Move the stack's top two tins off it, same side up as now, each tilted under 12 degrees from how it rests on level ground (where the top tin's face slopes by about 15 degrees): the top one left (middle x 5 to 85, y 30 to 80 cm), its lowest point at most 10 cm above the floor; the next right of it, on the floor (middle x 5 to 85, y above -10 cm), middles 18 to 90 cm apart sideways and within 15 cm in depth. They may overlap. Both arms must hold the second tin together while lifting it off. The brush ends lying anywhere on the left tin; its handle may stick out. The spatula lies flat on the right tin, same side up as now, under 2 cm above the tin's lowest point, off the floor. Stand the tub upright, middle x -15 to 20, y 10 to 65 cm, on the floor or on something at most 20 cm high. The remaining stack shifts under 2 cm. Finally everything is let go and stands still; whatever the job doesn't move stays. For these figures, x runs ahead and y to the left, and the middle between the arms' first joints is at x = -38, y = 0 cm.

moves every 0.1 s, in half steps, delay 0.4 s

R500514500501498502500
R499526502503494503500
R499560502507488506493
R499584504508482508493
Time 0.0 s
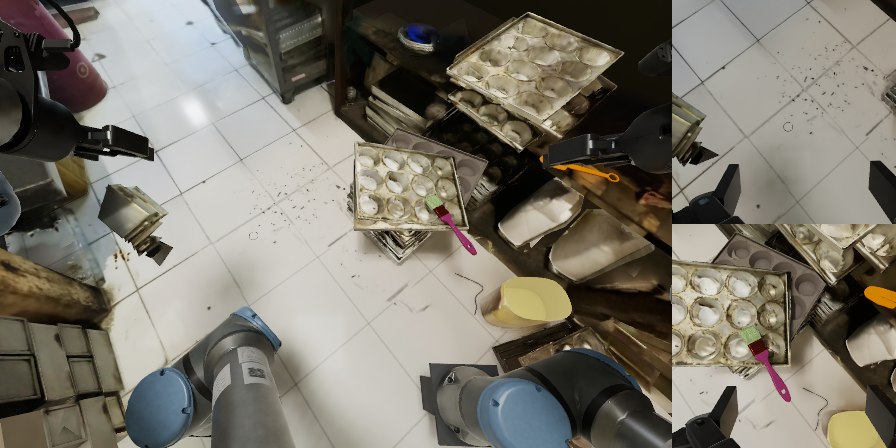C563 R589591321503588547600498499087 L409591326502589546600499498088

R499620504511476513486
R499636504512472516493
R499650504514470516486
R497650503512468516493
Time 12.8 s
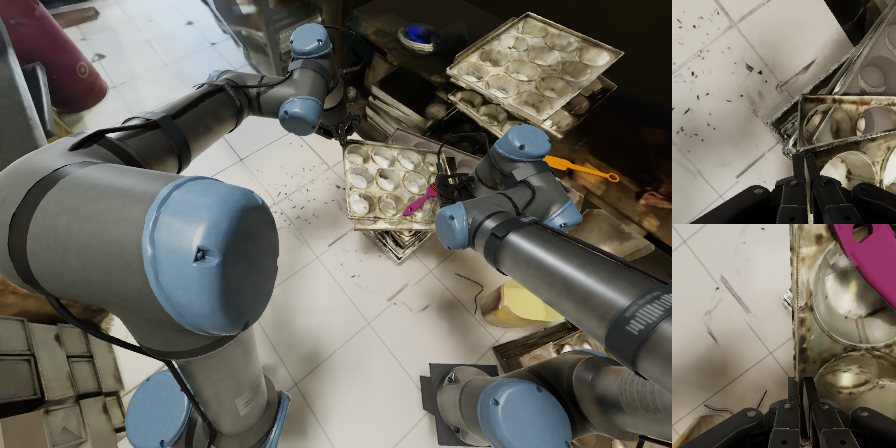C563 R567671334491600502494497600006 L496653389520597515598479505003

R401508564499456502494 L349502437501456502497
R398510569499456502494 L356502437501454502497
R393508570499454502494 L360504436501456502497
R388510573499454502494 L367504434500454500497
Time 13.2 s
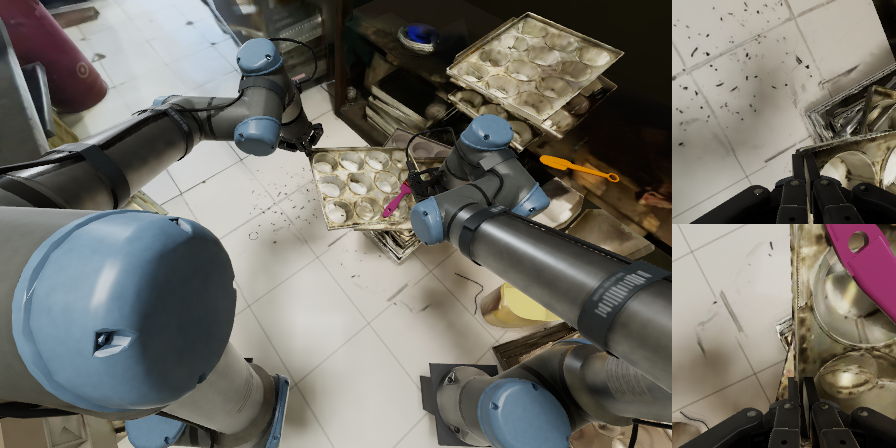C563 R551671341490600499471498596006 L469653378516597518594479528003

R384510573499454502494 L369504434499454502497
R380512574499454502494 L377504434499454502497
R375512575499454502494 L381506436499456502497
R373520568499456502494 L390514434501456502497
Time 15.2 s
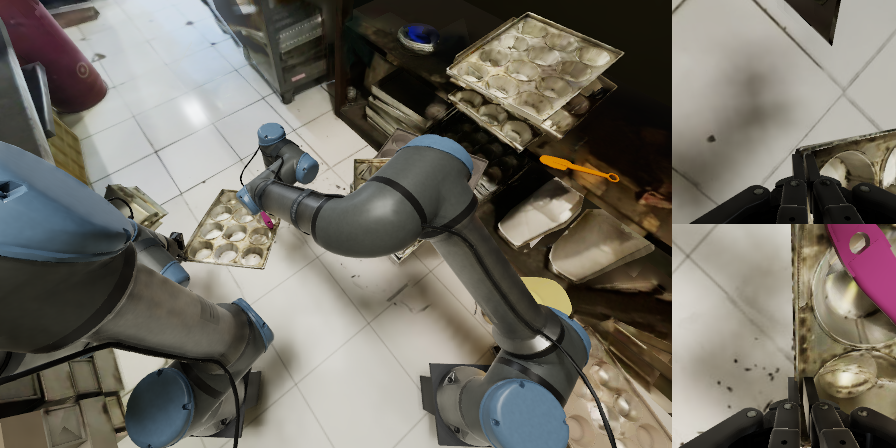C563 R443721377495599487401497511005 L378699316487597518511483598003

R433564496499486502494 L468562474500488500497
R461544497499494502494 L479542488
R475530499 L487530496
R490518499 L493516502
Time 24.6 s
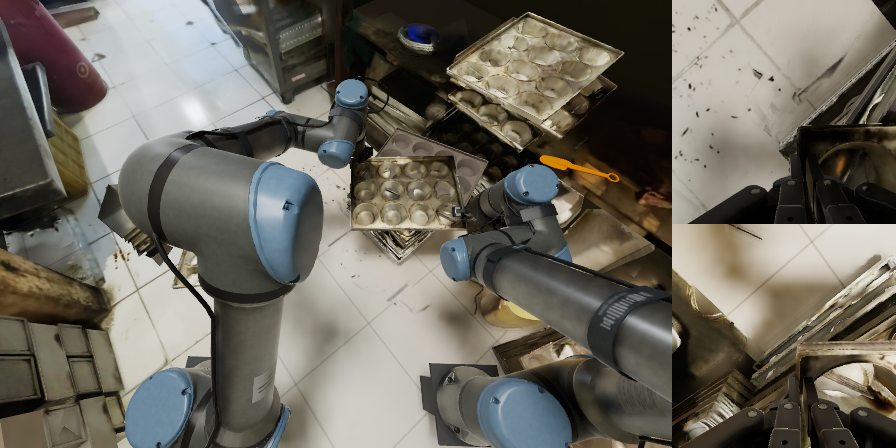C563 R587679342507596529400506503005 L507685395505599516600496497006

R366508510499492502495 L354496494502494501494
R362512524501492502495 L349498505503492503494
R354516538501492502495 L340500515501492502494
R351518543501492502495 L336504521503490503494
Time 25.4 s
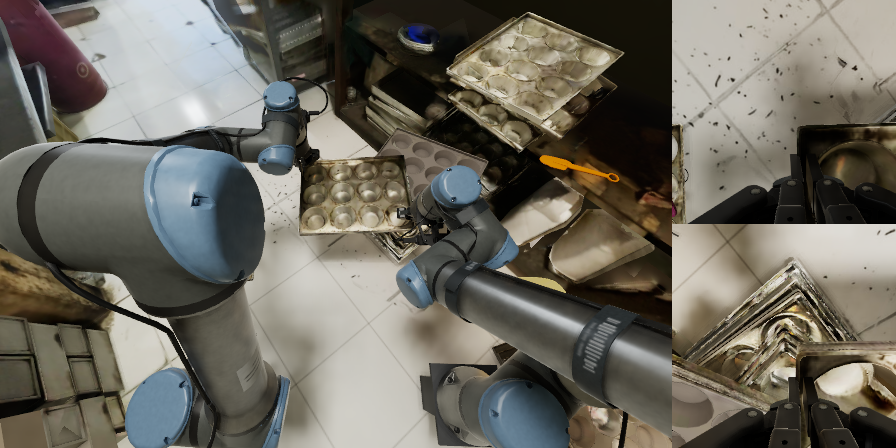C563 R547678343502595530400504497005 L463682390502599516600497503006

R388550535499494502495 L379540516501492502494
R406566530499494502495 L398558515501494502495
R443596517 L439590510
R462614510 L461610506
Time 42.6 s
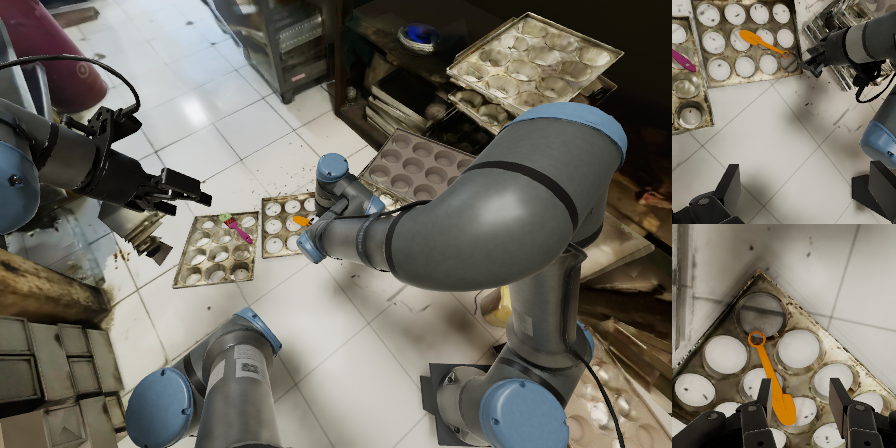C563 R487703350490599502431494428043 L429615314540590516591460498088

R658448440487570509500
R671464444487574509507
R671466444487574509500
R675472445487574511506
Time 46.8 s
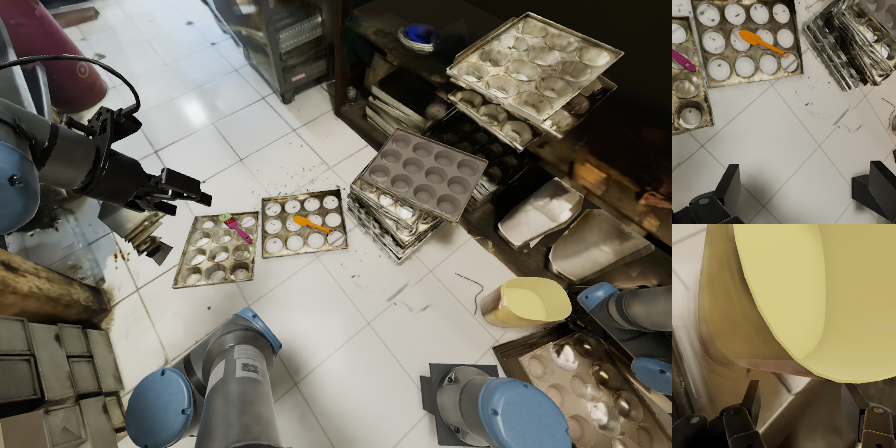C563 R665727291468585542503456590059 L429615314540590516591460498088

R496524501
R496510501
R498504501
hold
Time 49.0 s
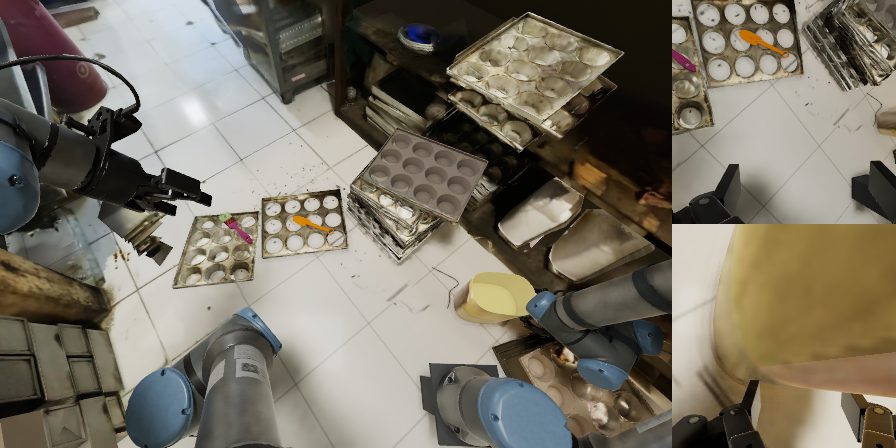C563 R638737293458582539500457590059 L429615314540590516591460498088

R398502502477496500500
R394502501473498499500
R394502501471500500500
R392500499471500500500
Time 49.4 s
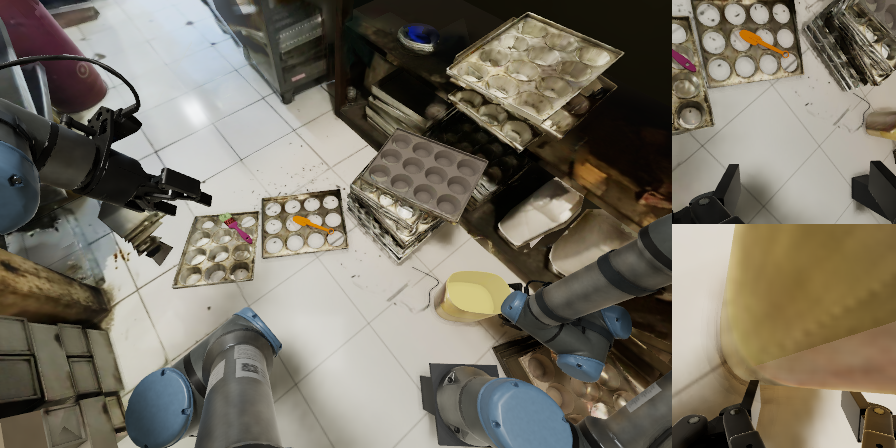C563 R618738294455585527496468595059 L429615314540590516591460498088

R392500499471500498500
R392500501473500499500
R391502503475500499500
R394502501479500500500
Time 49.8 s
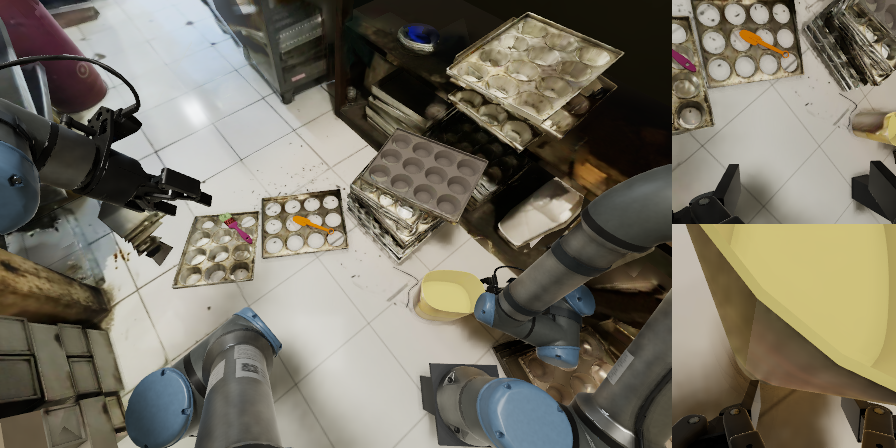C563 R601738295455588514496483598059 L429615314540590516591460498088

R394500501482500499500
R396500502488500499500
R397500504492500500500
R399502505
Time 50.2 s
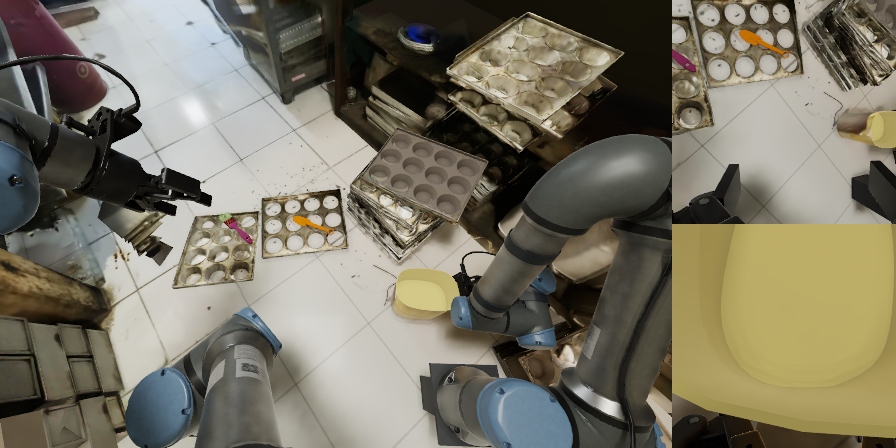C563 R579738295456590498496500600059 L429615314540590516591460498088

R500500500
R500500500500500500500
R564496501
R509498505
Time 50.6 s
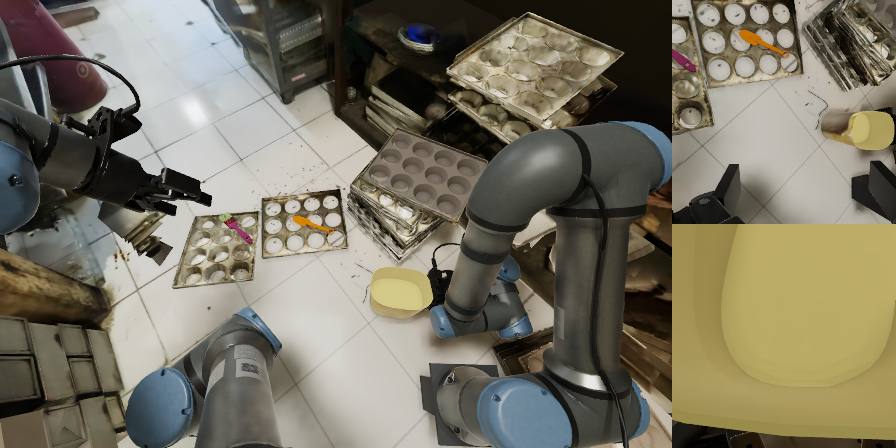C563 R567737296456590494496505600059 L429615314540590516591460498088

hold
hold
hold
hold
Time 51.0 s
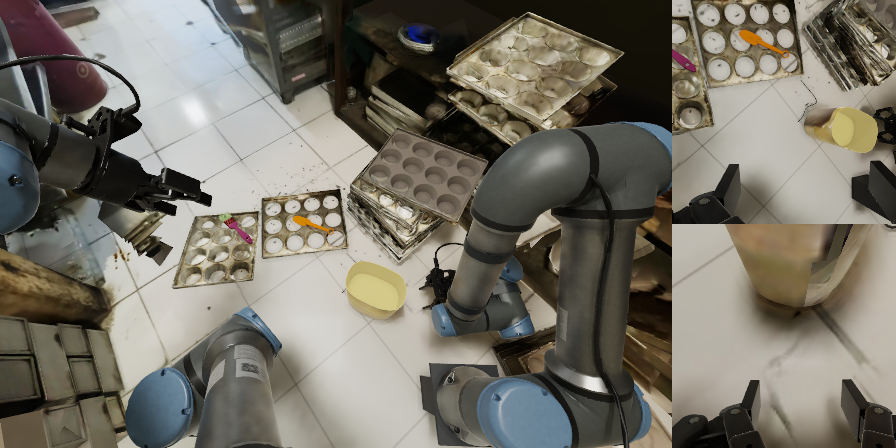C563 R566737296456590494496505600059 L429615314540590516591460498088

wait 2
R494504498499502504500
R488506497500502508500
R474516495500504516506
R465522492498506522506
R449532490496508530509
R441532490497510532500
R438530491498508529505
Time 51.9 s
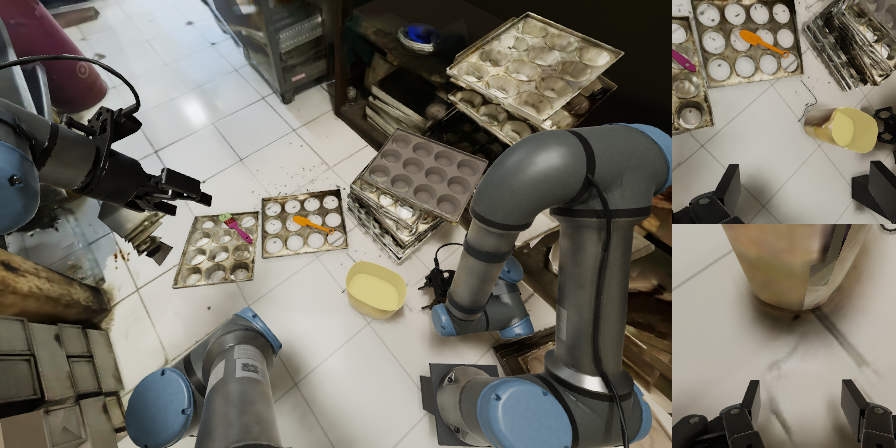C563 R565738296452588494497505600059 L429615314540590516591460498088

R440524493498506522500
R447518496498502514500
R455512498499502510500
R469508498
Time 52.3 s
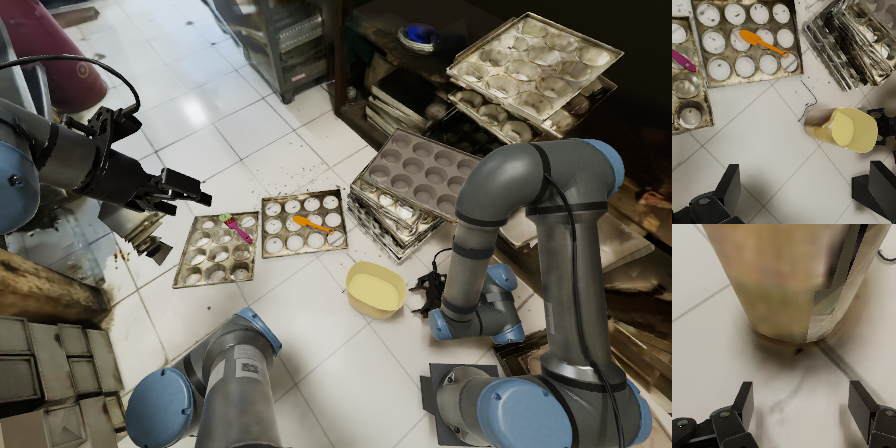C563 R556743295438579496501506600068 L429615314540590516591460498088

R480504498
R490502497
R496502499
hold
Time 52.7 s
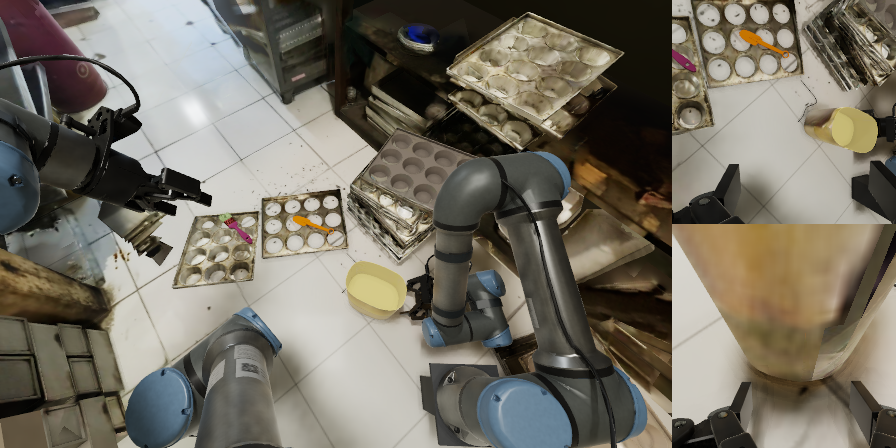C563 R547746294431573497503507600070 L429615314540590516591460498088

hold
hold
hold
R497500497
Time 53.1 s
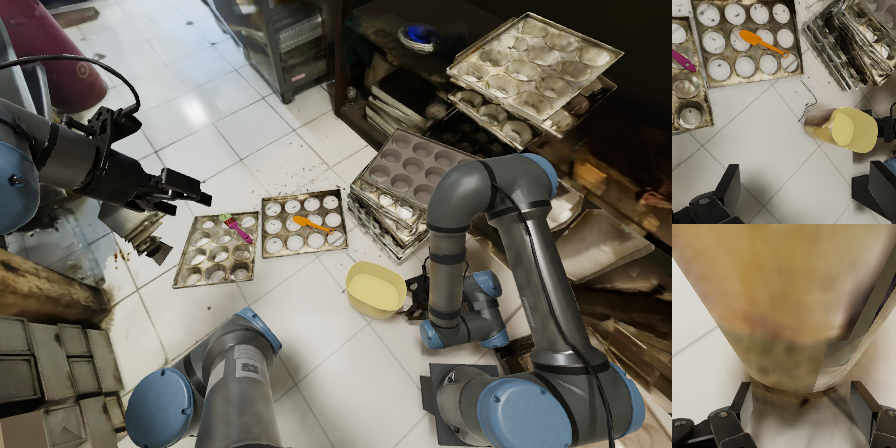C563 R545747294431572497503507600070 L429615314540590516591460498088

R494500498
R486500498499498502500
R480500498
R469500500
R463500500500498500500
R454500502500494500500
R448500502500492500500
R438500506500492500500
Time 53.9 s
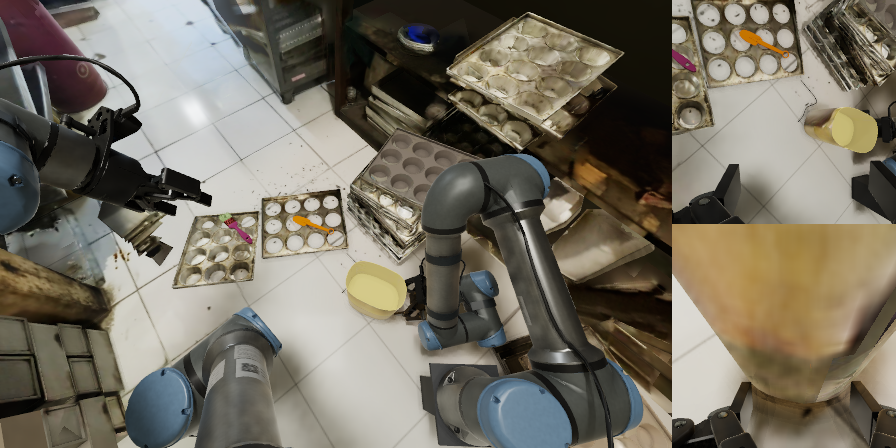C563 R542747294431572496502507600070 L429615314540590516591460498088

R434498506500492500500
R428500507500492500500
R426498506499492502500
R421498507502492501500
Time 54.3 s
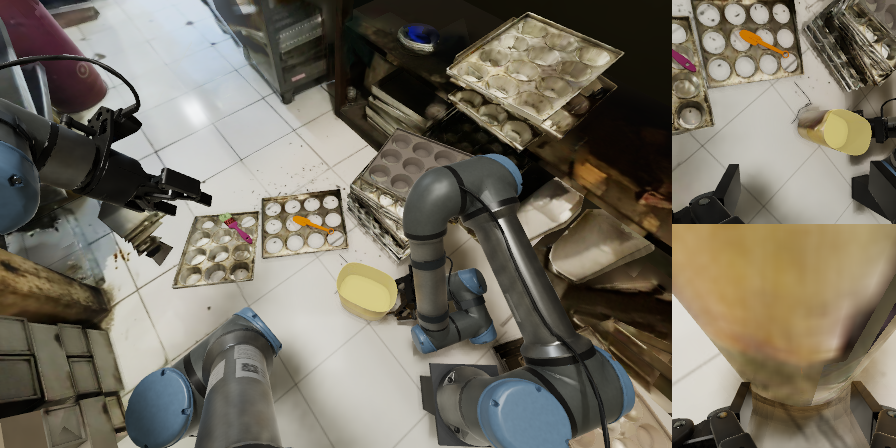C563 R533747294431572493498507600070 L429615314540590516591460498088

R423498508502490501500
R421498507502490501500
R500500500500500500500
R500500500
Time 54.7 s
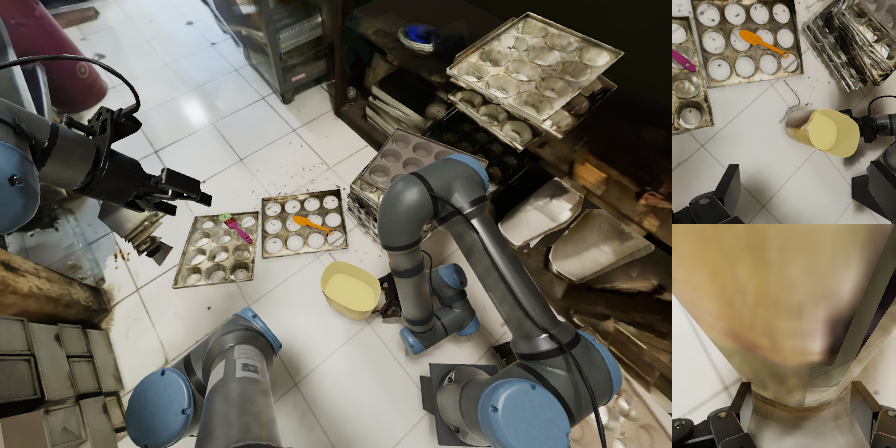C563 R522747295431572490494508599070 L429615314540590516591460498088

R555498495498506499500
R535500495
R509500498
hold
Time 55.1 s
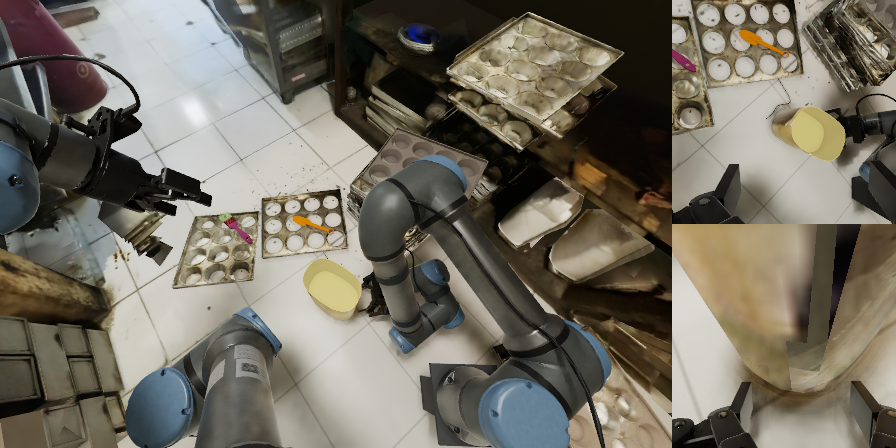C563 R514747296432572488490507599069 L429615314540590516591460498088

hold
hold
hold
hold
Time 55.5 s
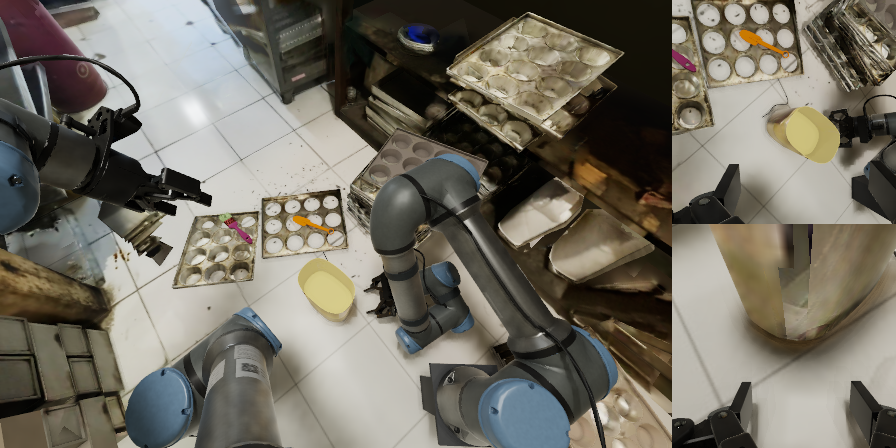C563 R519747295431572489492508599069 L429615314540590516591460498088

R494500500
R485500502502498501500
R466502501502496501507
R456504502504494499507
R446506501502494501513
R443504503504492501506
R443504503502494501510
R446502499502494501500
R454502500
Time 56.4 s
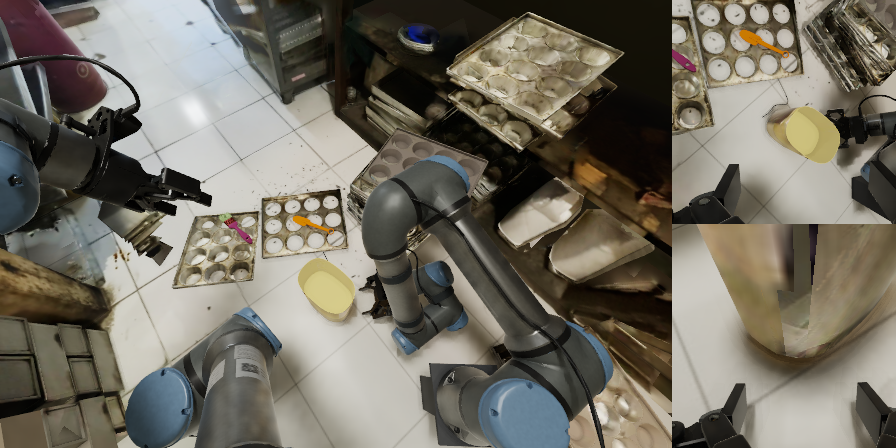C563 R514747295432572488490507599077 L429615314540590516591460498088

R459500497
R463500498
R464500496
R464500496
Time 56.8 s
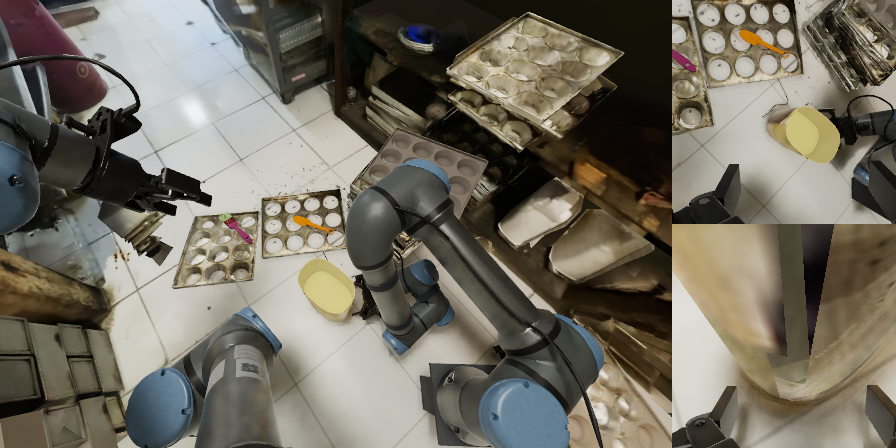C563 R503748295432572486485506599087 L429615314540590516591460498088

R464500496
R464498496
R464498496
R462498496
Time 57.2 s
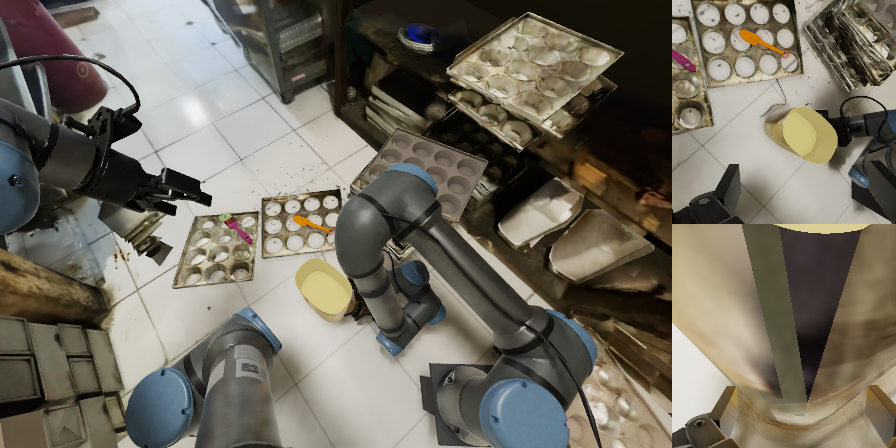C563 R498748294432572486486506599087 L429615314540590516591460498088

R462498496
R462498496
R464498496
R463498498
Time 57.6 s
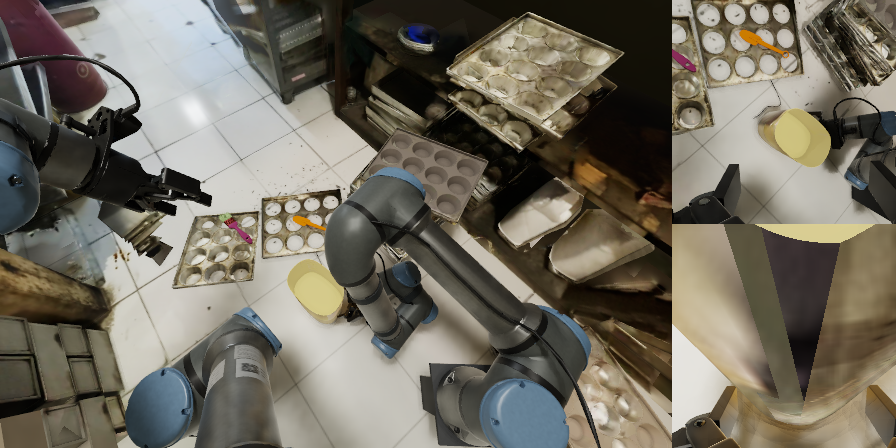C563 R491748293432572486486506599087 L429615314540590516591460498088

R463498498
R462498496
R462500496
R464500496
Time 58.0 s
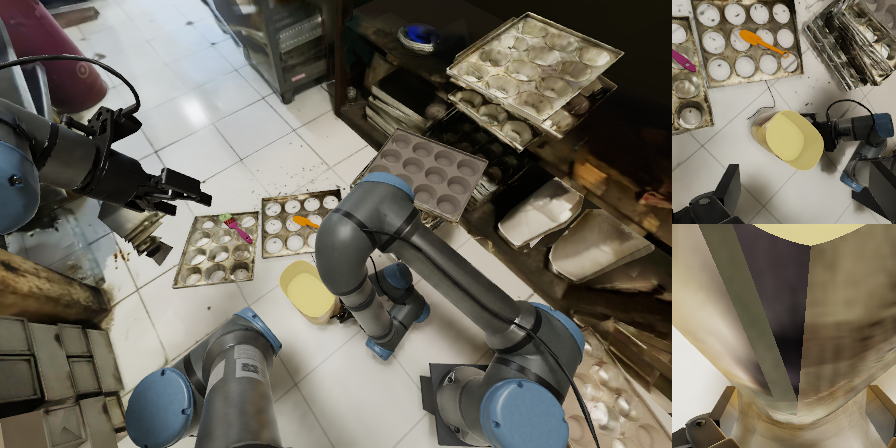C563 R486748293432572486486506599087 L429615314540590516591460498088

R466498497
R474498497
R480498498
R490498499
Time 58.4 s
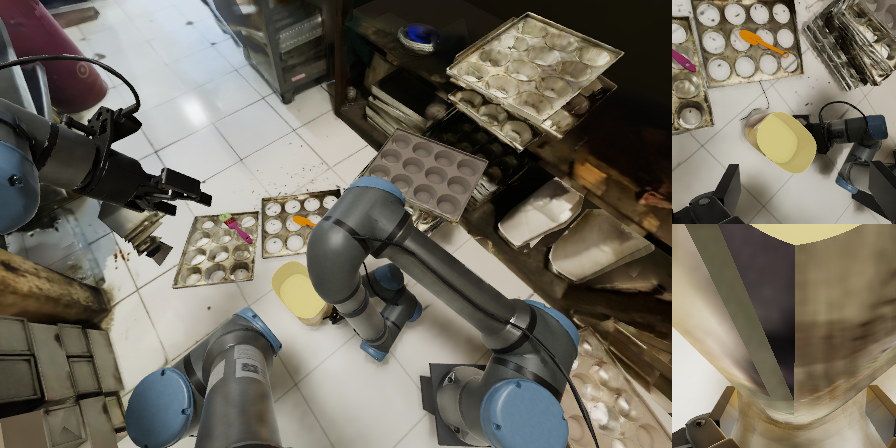C563 R480749292432572486486506599087 L429615314540590516591460498088

R494498500
R496498499
hold
hold
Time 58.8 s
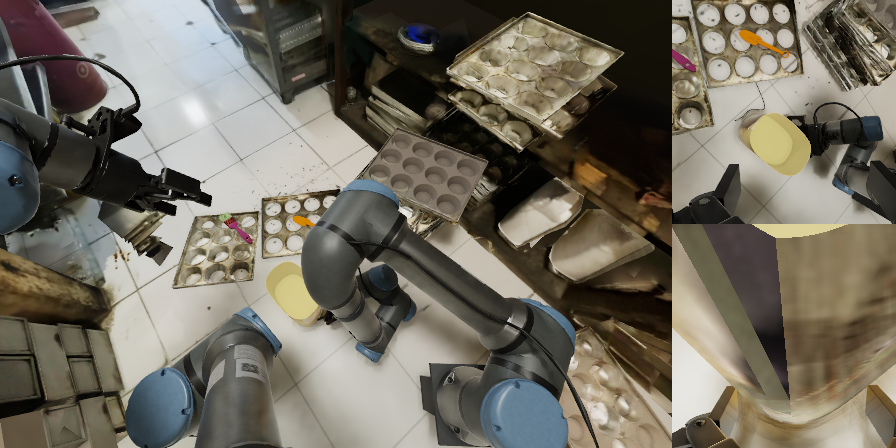C563 R476749291432572486486506599087 L429615314540590516591460498088

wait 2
R504496501
R512494503
R530482504502500499500
R543474508
R552448508502500492500
R552428508501500490500
R544398506501498482500
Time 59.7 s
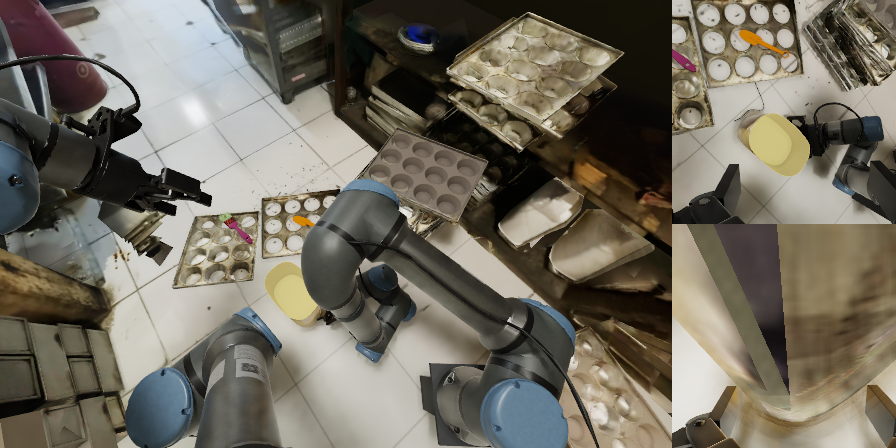C563 R476748291432572486485505599087 L429615314540590516591460498088

R540384507503498480500
R533370507505498476500
R532368503505500476500
R528380504504500478500
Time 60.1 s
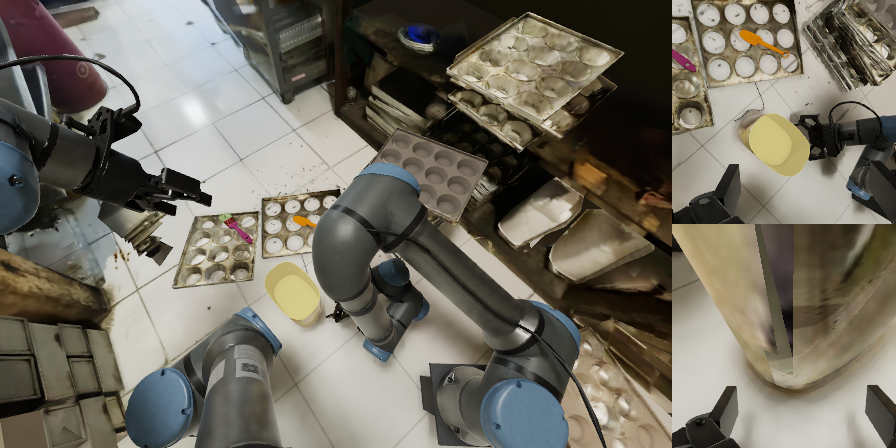C563 R486735292436576486485505599087 L429615314540590516591460498088

R526392503503500480500
R520428503502500486500
R512448501501500490500
R506482500
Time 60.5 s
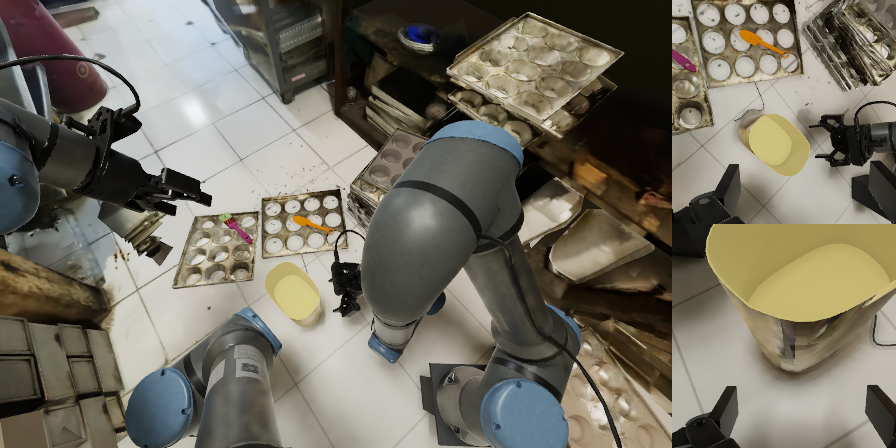C563 R491715293447584488485505599087 L429615314540590516591460498088

R502492501
R502502501
hold
hold
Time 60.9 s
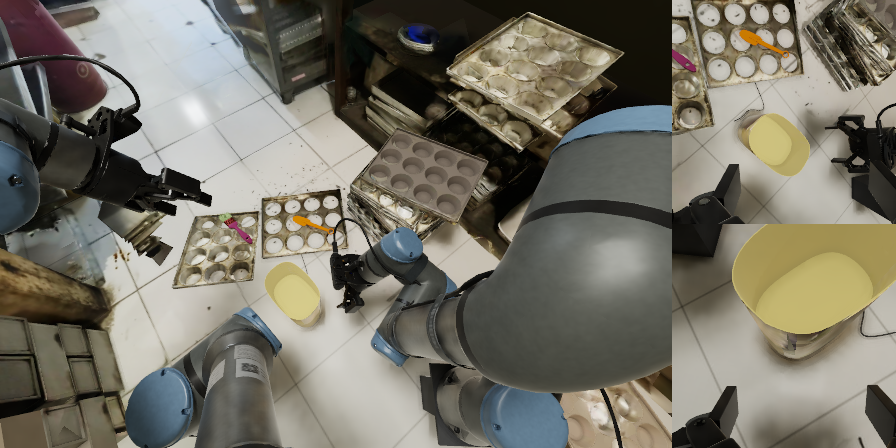C563 R494701294454588489485505599087 L429615314540590516591460498088

hold
hold
hold
hold
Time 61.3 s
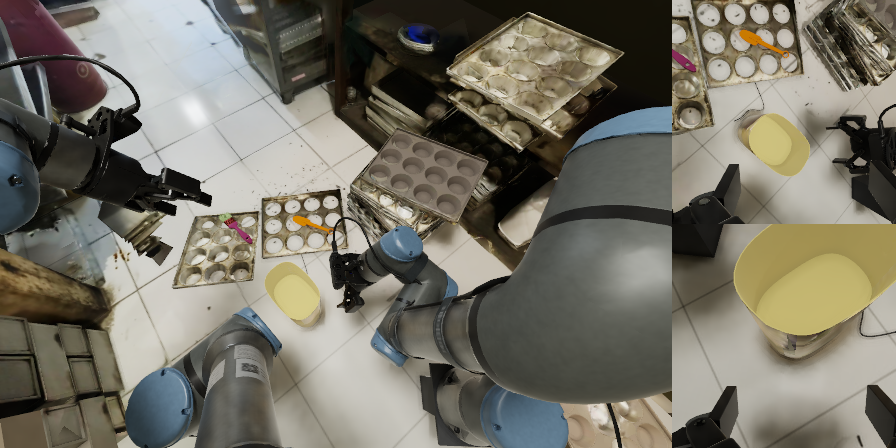C563 R494701294454588489485505599087 L429615314540590516591460498088

hold
hold
hold
hold
